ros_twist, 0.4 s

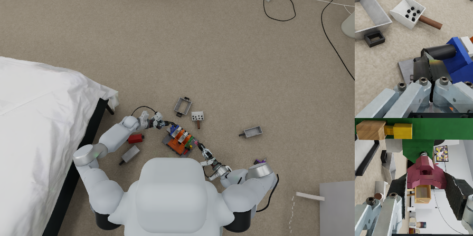R 362 -150 119, 79 62 -1, 1 0 100, 40. L 503 35 128, 22 -81 -54, -82 -46 34, 0. Camera 43 -14 1495, 34 0 -94, 1 -100 0

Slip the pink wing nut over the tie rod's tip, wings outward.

right_twist: {linear: {x: 0.015, y: 0.015, z: -0.001}, angular: {x: 0.00, y: 0.00, z: -0.01}}
right_gripper: {position: 0.027}
left_twist: {linear: {x: 0.000, y: 0.000, z: 0.000}, angular: {x: 0.00, y: 0.00, z: 0.00}}
left_gripper: {position: 0.000}
